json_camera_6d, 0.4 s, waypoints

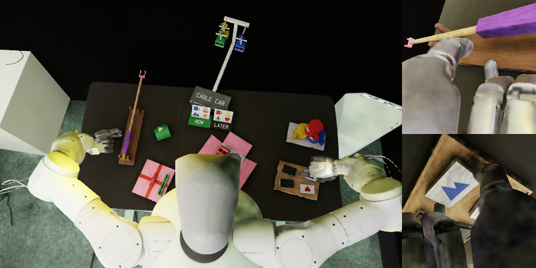R 476 179 1297, 2 33 94, 91 39 -15, 55, tips -37 -64 203, -35 -129 203, -15 -76 100, 4 -80 92, 22 -87 79. L -359 -3 1335, 89 -30 35, -21 40 89, 26, tips -33 87 194, -32 120 193, -12 79 98, 5 80 91, 25 86 80. Camera 1310, -1 -34 -94
{"right": {"position": [0.476, 0.179, 1.297], "rotation": [0.420, -0.858, 0.295, 0.907, 0.392, -0.152], "gripper": 0.055, "thumb": [-0.037, -0.064, 0.203], "index": [-0.035, -0.129, 0.203], "middle": [-0.015, -0.076, 0.100], "ring": [0.004, -0.080, 0.092], "little": [0.022, -0.087, 0.079]}, "left": {"position": [-0.359, -0.003, 1.335], "rotation": [0.403, 0.865, -0.298, -0.211, 0.405, 0.890], "gripper": 0.026, "thumb": [-0.033, 0.087, 0.194], "index": [-0.032, 0.120, 0.193], "middle": [-0.012, 0.079, 0.098], "ring": [0.005, 0.080, 0.091], "little": [0.025, 0.086, 0.080]}}

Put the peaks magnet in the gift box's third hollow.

{"right": {"position": [0.476, 0.174, 1.282], "rotation": [0.420, -0.858, 0.295, 0.907, 0.392, -0.152], "gripper": 0.013, "thumb": [-0.037, -0.064, 0.203], "index": [-0.035, -0.129, 0.203], "middle": [-0.015, -0.076, 0.100], "ring": [0.004, -0.080, 0.092], "little": [0.022, -0.087, 0.079]}, "left": {"position": [-0.359, -0.003, 1.335], "rotation": [0.403, 0.865, -0.298, -0.211, 0.404, 0.890], "gripper": 0.028, "thumb": [-0.033, 0.087, 0.194], "index": [-0.032, 0.119, 0.193], "middle": [-0.012, 0.079, 0.098], "ring": [0.005, 0.080, 0.091], "little": [0.025, 0.086, 0.080]}}
